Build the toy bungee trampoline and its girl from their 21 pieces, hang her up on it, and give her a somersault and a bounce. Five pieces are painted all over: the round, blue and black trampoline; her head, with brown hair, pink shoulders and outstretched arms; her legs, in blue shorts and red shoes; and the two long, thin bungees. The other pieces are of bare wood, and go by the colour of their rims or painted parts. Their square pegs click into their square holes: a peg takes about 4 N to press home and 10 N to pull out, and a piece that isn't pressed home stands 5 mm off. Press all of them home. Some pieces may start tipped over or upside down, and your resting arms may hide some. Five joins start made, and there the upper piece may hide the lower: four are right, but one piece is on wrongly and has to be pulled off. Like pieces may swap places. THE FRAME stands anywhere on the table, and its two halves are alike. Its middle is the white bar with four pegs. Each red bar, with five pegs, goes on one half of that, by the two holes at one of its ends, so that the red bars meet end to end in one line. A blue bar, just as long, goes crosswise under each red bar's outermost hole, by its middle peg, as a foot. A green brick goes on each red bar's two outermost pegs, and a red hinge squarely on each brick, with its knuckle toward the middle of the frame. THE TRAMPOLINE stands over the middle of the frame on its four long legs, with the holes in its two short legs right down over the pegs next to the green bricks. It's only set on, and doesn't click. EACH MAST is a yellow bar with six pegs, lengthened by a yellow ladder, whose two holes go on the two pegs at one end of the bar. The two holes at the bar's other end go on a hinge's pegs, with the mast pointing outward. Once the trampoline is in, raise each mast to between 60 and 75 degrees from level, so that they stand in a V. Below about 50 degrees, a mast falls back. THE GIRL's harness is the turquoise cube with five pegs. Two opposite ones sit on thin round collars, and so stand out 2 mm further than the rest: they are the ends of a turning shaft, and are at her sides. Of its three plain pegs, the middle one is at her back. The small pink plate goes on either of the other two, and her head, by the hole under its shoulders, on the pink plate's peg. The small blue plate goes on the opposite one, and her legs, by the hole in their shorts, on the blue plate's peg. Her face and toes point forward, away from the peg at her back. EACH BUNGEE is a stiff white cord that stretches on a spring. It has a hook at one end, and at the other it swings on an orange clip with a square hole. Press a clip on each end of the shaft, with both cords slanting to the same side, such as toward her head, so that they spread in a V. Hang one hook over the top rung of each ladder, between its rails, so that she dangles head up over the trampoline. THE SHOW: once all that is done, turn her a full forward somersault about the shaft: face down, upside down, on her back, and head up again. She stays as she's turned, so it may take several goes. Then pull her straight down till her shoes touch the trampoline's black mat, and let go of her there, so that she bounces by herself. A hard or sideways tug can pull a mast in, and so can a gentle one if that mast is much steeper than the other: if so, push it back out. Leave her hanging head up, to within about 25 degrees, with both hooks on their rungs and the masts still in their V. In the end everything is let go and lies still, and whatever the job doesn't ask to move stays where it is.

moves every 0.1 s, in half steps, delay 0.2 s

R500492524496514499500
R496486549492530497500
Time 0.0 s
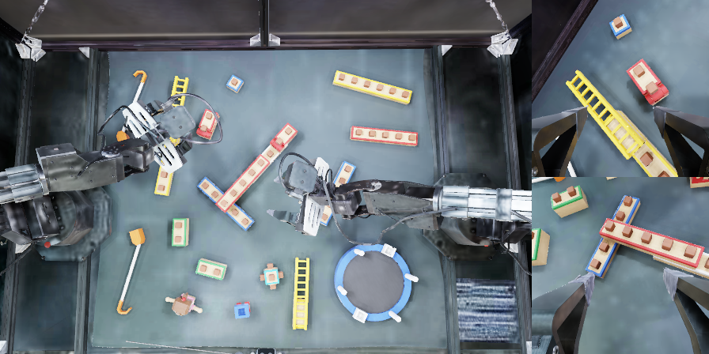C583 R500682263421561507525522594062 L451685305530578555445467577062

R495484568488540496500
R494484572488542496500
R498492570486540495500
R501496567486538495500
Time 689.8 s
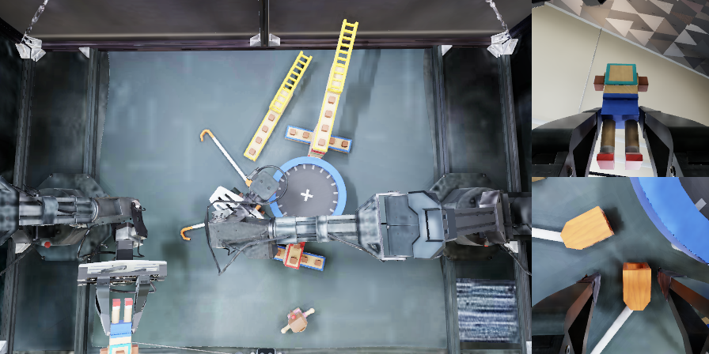C583 R490710260522594525575500434051 L437648204515459410410457504030

R503492490 L513500512498492499490
R501494488 L513500512498492499490
R500492490 L513500512498494499490
R500492490 L513500512498494499490
R500492490 L513500512498494499490
R500492490 L513500512498492499490
R500492490 L515500513498492499490
R500492490 L513500512500492500490
R501496491 L513500512500492500490
R500498493 L513502512500492500490
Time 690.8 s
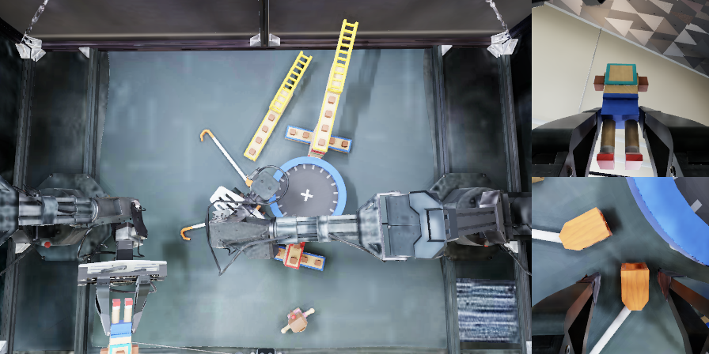C583 R490709260522594525575500433051 L437647204515459410410458504030

R503498492 L515500513498492499490
R503498492 L513502512498494499490
R503498492 L513502512498492499490
R500498493 L515500513498492499490
R503500492 L513500512498492499490
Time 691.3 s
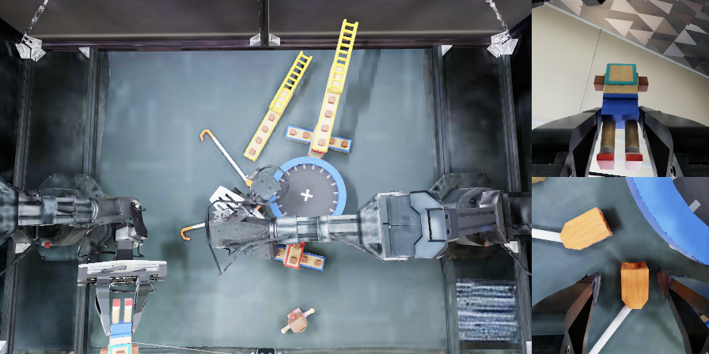C583 R490709260522595524574500433051 L437647204515459410409458504030

R500500493 L515500513500492500490
R500498493 L515500513499494502490
R500498493 L515500513498492499490
R500498493 L513500512498494499490
R501498496 L513500512498494499490
R501498496 L515500513500492500490
R501498496 L516500512498492499490
R502500494 L516500512498492499490
R502500494 L515500513498492499490
R502500494 L513500512498494499490
L513500512498494499490
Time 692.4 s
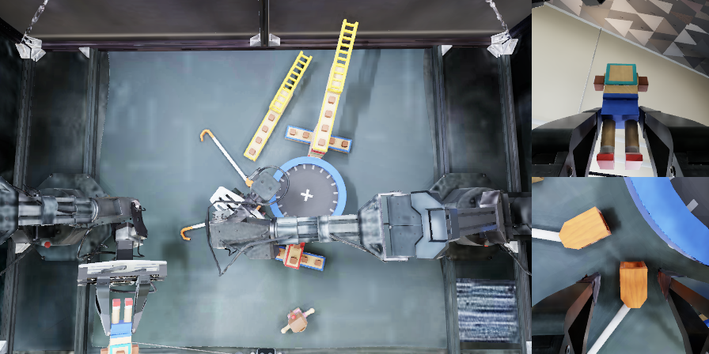C583 R490709259522595524574500433051 L437647204515459410409458504030

L513500512500492500490
L515500513500492500490
L515500513498492499490
L513500512498494499490
L513500512497494500490
L515502513500492500490
L516502512500492500490
L516502512500492500490
L513500512498494499490
L515500513498492499490
L515500513498492499490
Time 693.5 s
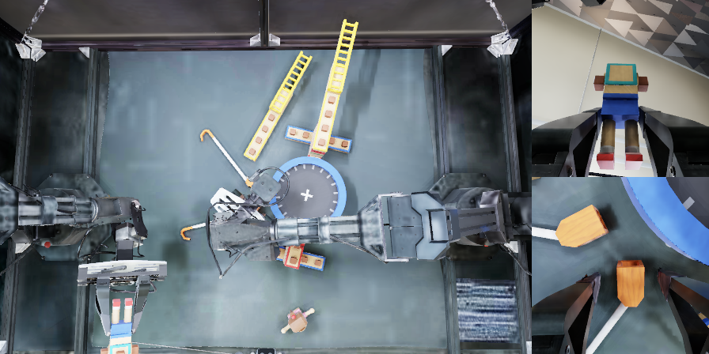C583 R490709259522595524575500433051 L437648204515459410409458504030

L515500513498492499490
L515500513497492500490
L515500513497492500490
L513500512498494499490
L513502512500494500490
L513502512500494500490
L515500513500492500490
L513500512498492499490
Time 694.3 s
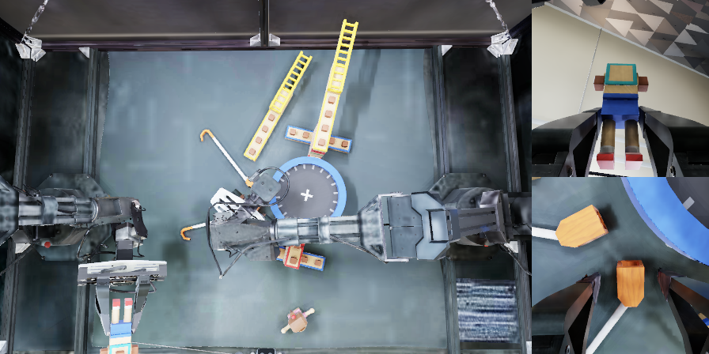C583 R490709259522595524575500433051 L437647204515459410409458504030

R500500500500498500460 L516500512498492499490
R499500502500500500460 L516500512498492499490
R498500499500500500462 L513500512498494499490
R498498499500500500479 L513500512498494499490
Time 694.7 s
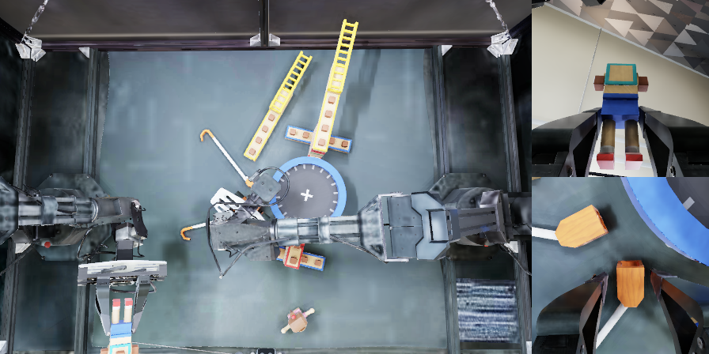C583 R490709259522595524575500433038 L437648204515459410409458504030

R499498502500500500479 L513500512498494499490
R497498500500500500479 L515500513500492500490
L515500513500492500490
L515500511498494499490
R496498502 L513500509498494499490
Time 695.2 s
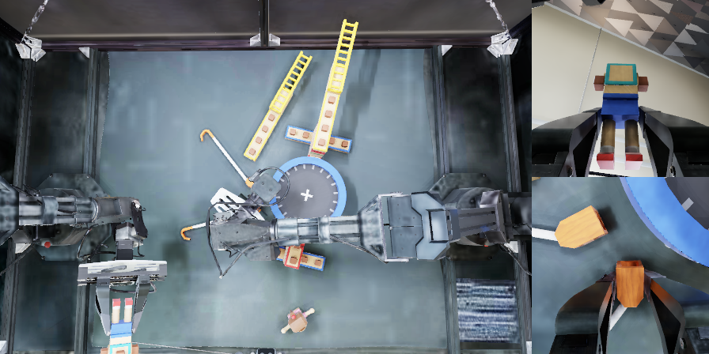C583 R491709259522594524575500433021 L437648205515459410409458504030

R496498499 L511500508498494499490
L511500508
L510500510
L510500510
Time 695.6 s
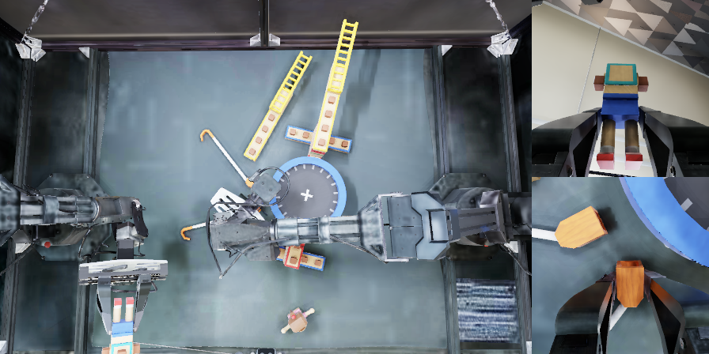C583 R491708259522594524575500433021 L438648205516458410410457504030

L510500510
L510500507
L510500507
R500504500 L510500507
R502506501 L509498509
L507500507
L510500507
L508498506
L507500507
L507500507
L507500507
L507500507
L505500506
L505500504
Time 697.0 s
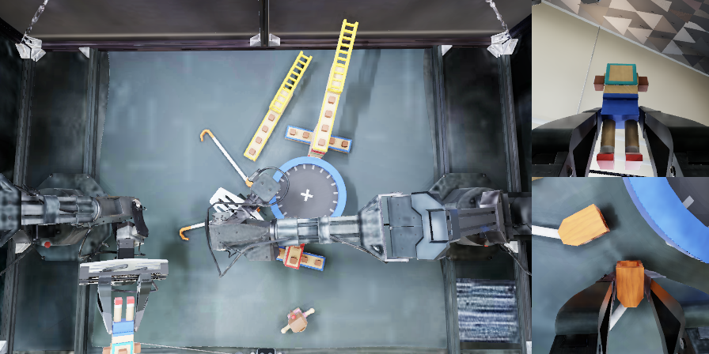C583 R490708259521595524575500433021 L438648205517458411409458503030

L505500504
L503500502
L503498502
L503498502
R498476499496488499490 L503500502
R497454498490476500490 L503498502
R494448498486468499490 L503498502
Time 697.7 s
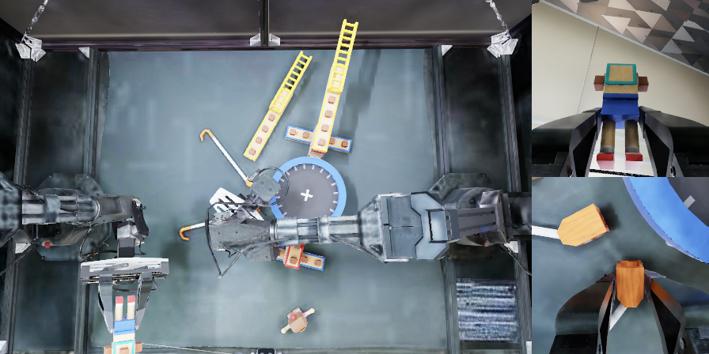C583 R490708259522595524575500434021 L439648206517458411409458502030

R487442498485464504490 L503498502
R487446501484464505490 L503498502
R483448503484464508490 L503498502
R485450504484462508490 L503500502
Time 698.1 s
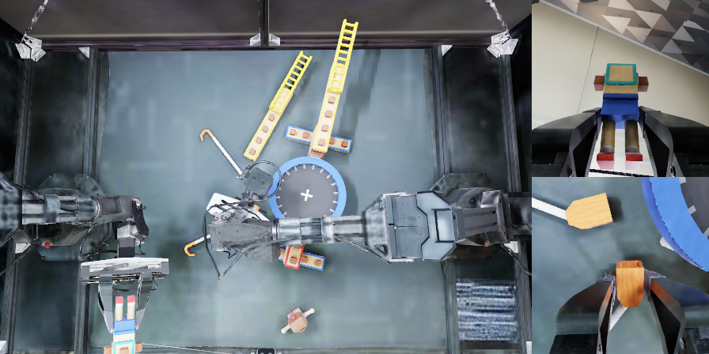C583 R490704257520596521588492452021 L439648206517458411409458502030

R488454503487462508490
R489454502487462508490
R489456502487462508490
R490458503487462508490
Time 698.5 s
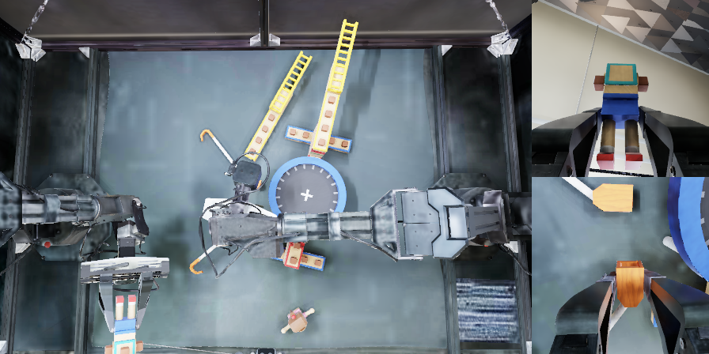C583 R488699256514598516597490477021 L439648206518458411409458502030

R492458504489462509490
R489456505490462510490
R489456505490462510490
R490456503490460510490
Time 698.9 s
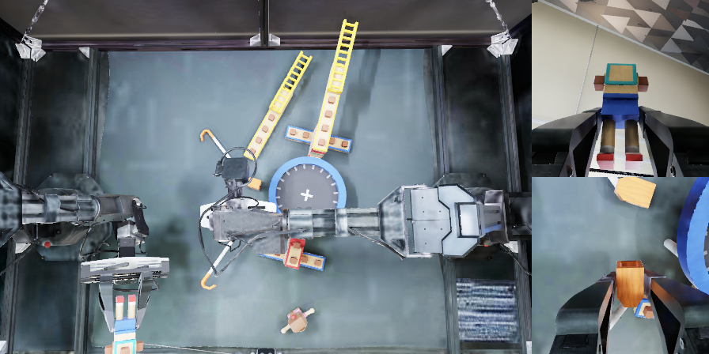C583 R487695256510599512600490501021 L439648206518458411409458502030

R490458503491462513490
R490456503491462513490
R490456503492462514490
R490458503493460513490
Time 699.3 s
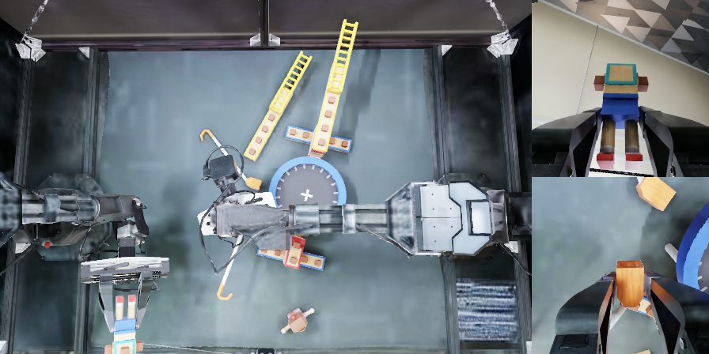C583 R485691255503600507595495530021 L439648206518458411409458502030

R492456504495460514490
R492456504495460514490
R489454505494462515490
R490456503495462516490
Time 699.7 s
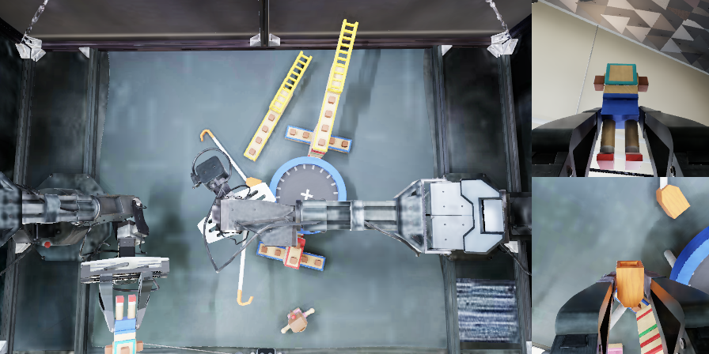C583 R484687254497600503584501555021 L439648206518458411409458502030

R490456503495462516490
R490454503497460518490
R492456504498462516490
R492454504499462519490
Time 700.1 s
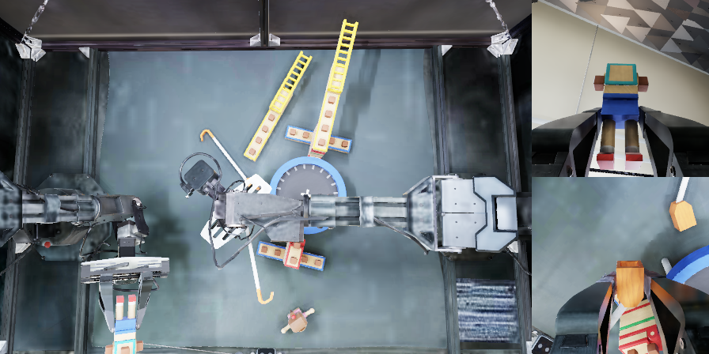C583 R483682254491600498566507575021 L439648206518458411409458502030

R492454504499462519490
R492454504499462519490
R490454503501462518490
R490454503501462518490
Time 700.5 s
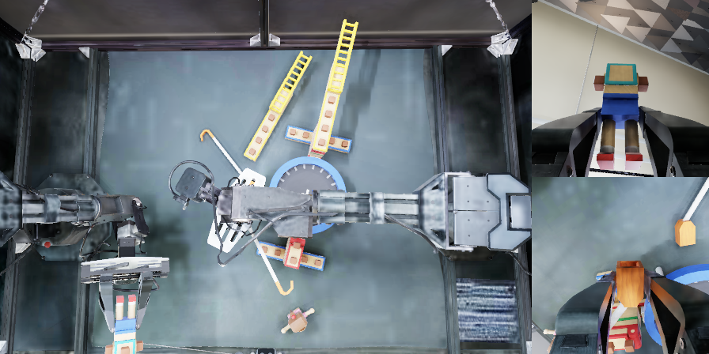C583 R482678254485599495544512589021 L439648206518458411409458502030

R492452501502462521490
R492454504502464521490 L495472494504506491490
R492454504503466520490 L488442486507514483490
R495464504501476516490 L488446486506514485490
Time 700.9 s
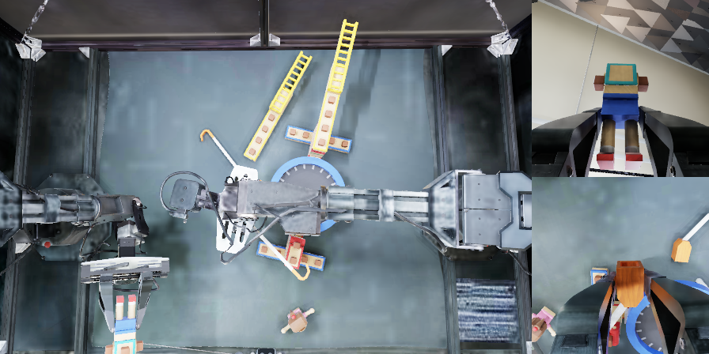C583 R481674253479598492521513597021 L439648206518458411409458502030

R493462503503476517490 L483458483510516480490
R493458503503470520490 L478466476514522473490
R493454503505464521490 L476468475518524469490
R495452504506464522490 L476474475518524469490
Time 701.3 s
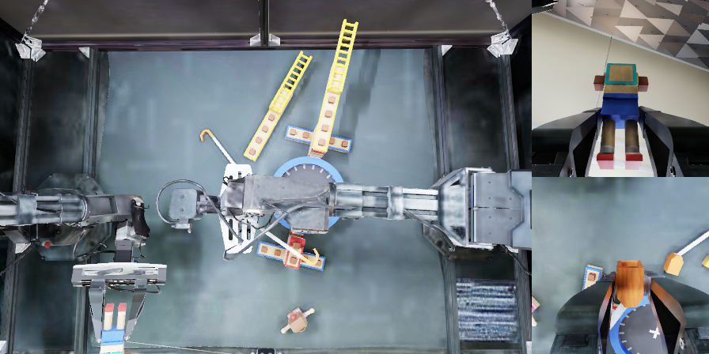C583 R480670253473596489498511599021 L437639204505461408405470508030

R493450503506464522490 L476482478518524469490
R493452503508464523490 L478486479521524468490
R493452503508466523490 L480490483520522465490
R493452503508466523490 L482492484520520465490
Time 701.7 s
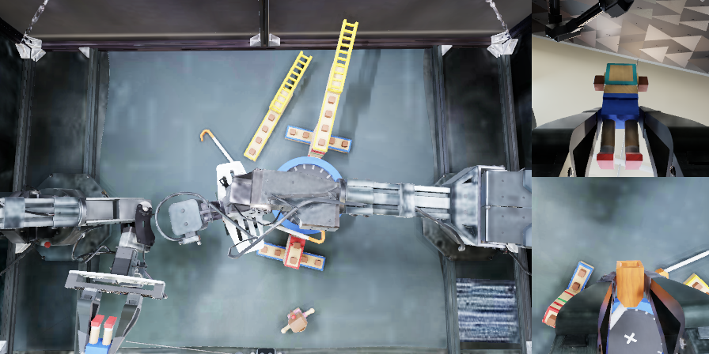C583 R479664253467593486472504596021 L433635200485472405403487519030

R495452504508466523490 L482496487520520465490
R494452501510466524490 L484498488520520465490
R496450502510466524490 L489500492520520462490
R494452501510466524490 L490500493520520462490
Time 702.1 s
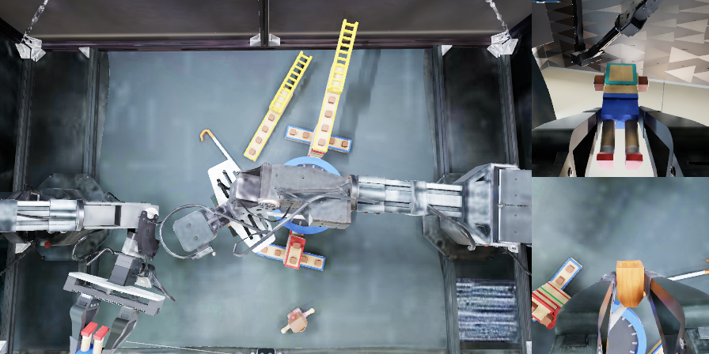C583 R478659253461591484450494586021 L430634198469489405405503531030

R496452502511468525490 L494502495520518462490
R496454502512468524490 L497504498520516462490
R497450500512470524490 L502504501521516461490
R497452500512470524490 L503506502521516461490
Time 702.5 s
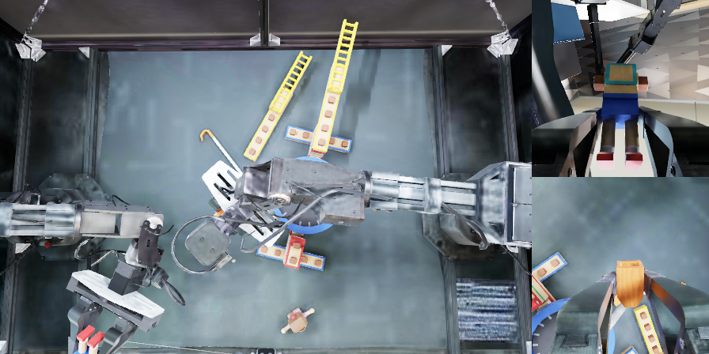C583 R478654253454587481433480571021 L429635198458508410411517543030

R497452500514470525490 L506506505521516461490
R497452500514470525490 L508506506520516462490
R498452499514470525490 L513504509521516461490
R498454499514470525490 L515504511521516461490
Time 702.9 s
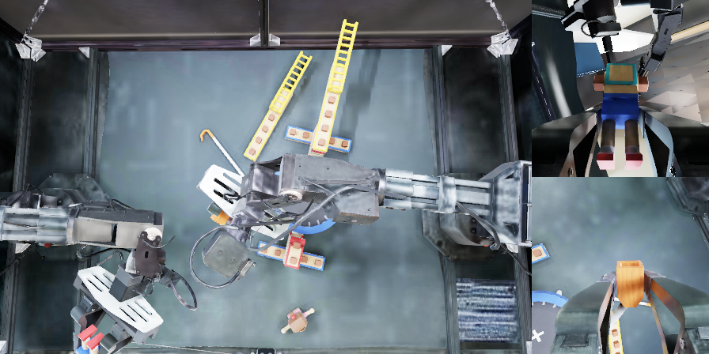C583 R477649252449584480423466555021 L429637199454526415420528553030

R498454499516472526490 L521502512519516460490
R499454502517472525490 L522502514519516460490
R500454497517472525490 L528502516521514461490
R501452496518472526490 L530500517521514461490
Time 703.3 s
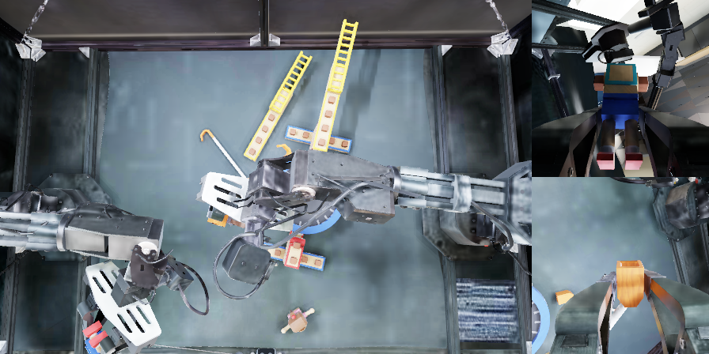C583 R477643252442578478419449529021 L432639202454549426434537565030

R501454488518474526490 L533500519521514461490
R500452483518474526490 L538498520521514461490
R500466483510484517490 L541494522522514459490
R501478486501494508490 L542492523522514459490
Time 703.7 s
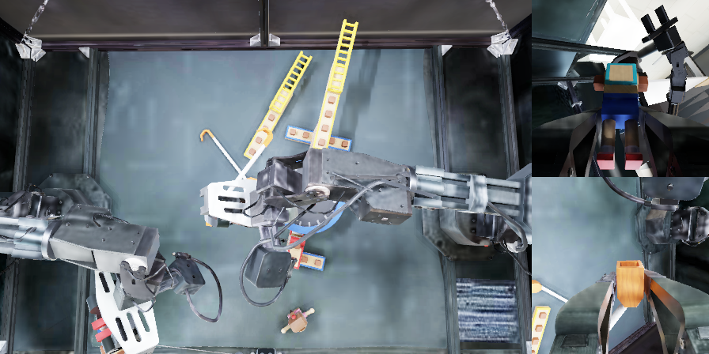C583 R477638251437574477423437508021 L436639205460565436447541575030

R500486490 L544490525522514459490
R500488493 L548488525521514461490
R500490493 L550484526524512460490
R500488493 L550480529524512460490
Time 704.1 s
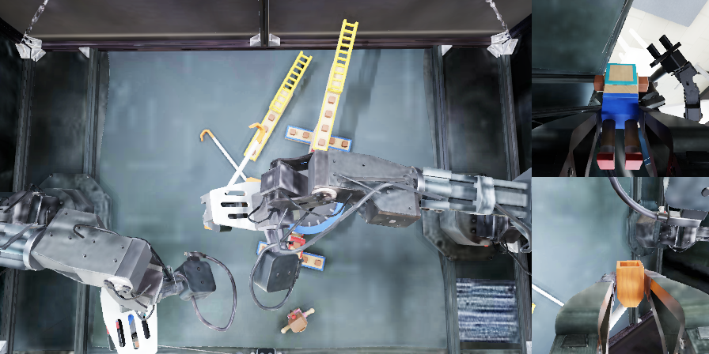C583 R477635250434572477426432499021 L444639210473583451465539585030

R500488493 L552474530524512460490
R500488493 L555472533524512460490
R500490493 L557470534524510460490
R501494496 L557466534525510459490
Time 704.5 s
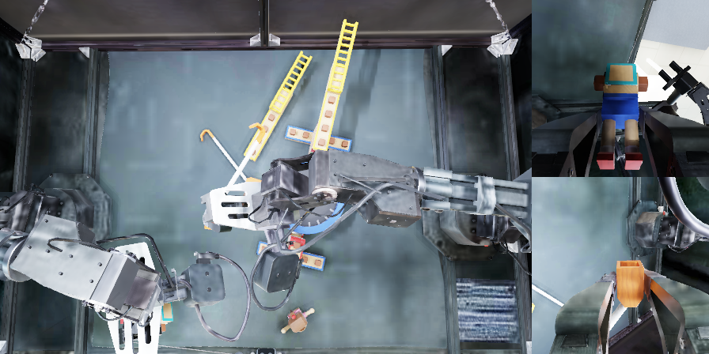C583 R477634250434572477427432500021 L451637216486592463477533592030

L556462536527510460490
L557460537527510460490
L553462536526510464490
L548466532522508469490
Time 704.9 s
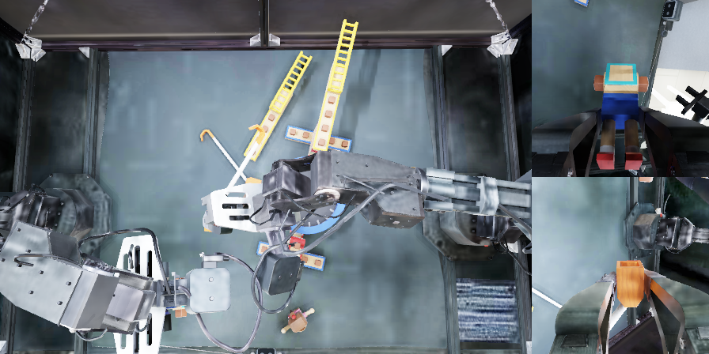C583 R477633249433571476427431500021 L460632223506598480490521597030

L540470527517506473490
L528476516511504481490
L524486515510504483490
L521492512509504484490
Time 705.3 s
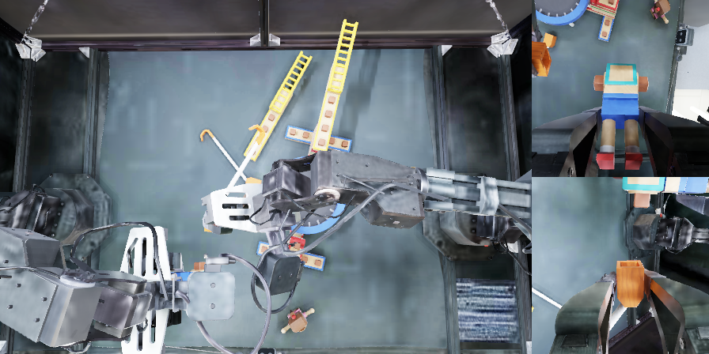C583 R477633249433570476427431500021 L467628229520598491497510599030

L521494512509504484490
L515494513508502486490
L513494512508504489490
L513494512508504489490
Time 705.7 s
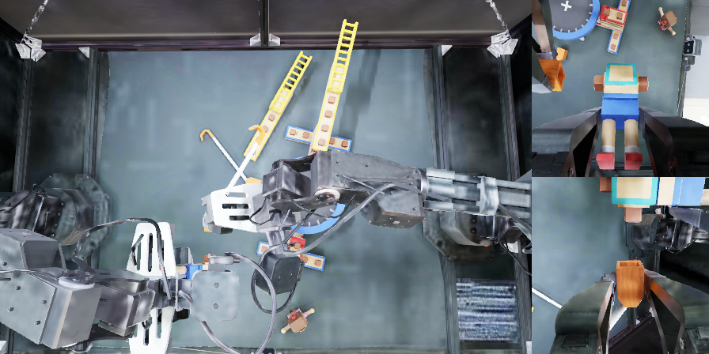C583 R477633249433570476427431500021 L471628231526597496498505600030

L513494512507504487490
L510492510505502489490
L505490506504502491490
L505488504503502492490
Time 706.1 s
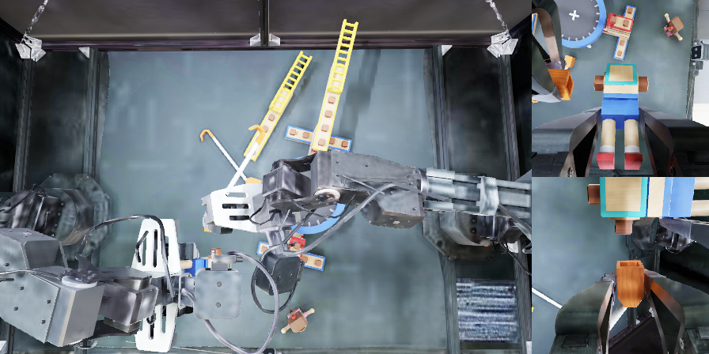C583 R477633249433570476427431500021 L472629233529596499500501600030

L502490501500502493490
L503488500500502493490
L503488500500500493490
L503488500502500494490
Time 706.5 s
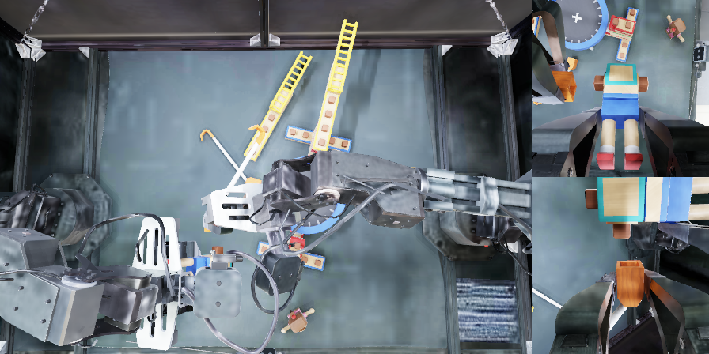C583 R477633249433570476427431500021 L473629234530595500500500600030

L503488500502502494490
L501488498500502493490
L503490500499500494490
L503488500499500494490
L502488501
L503488500500500493490
L503488500500500493490
L503488500500502493490
L502488501
L502488501
L502488501
L502488501
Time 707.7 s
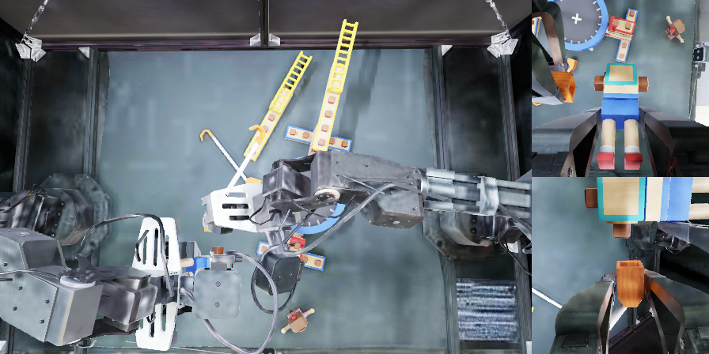C583 R477633249433570476427431500021 L473629234530595500500500600030

L502490501
L502490501
L502488501
L503488500
L503488500
L502488501
L502488501
L503488500
L503488500
L503488500
L503488500
L503488500
L502488501
L503492500
L503494500
L502494501
L502494501
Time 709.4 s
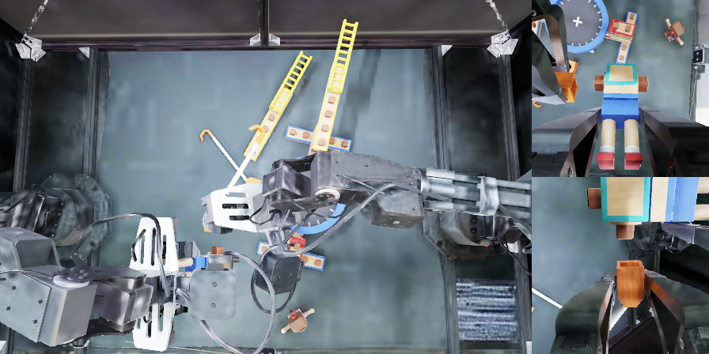C583 R477633249433570476427431500021 L473628234532595500501500600030

L501494498
L501494498
L502494501
L502494501
L502494501
L502494501
L502494501
L500496500
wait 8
R504498491497502500490
R509492481496502499490
R512492474
R510492480
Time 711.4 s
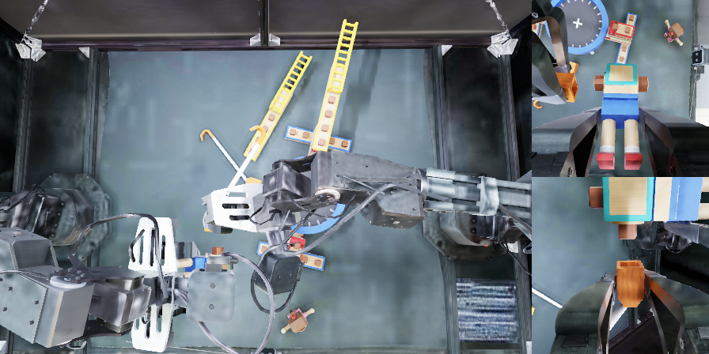C583 R477633249433570476427431502021 L473628234533594500501499600030

R507496483
R504496488
R502496487
R503498485
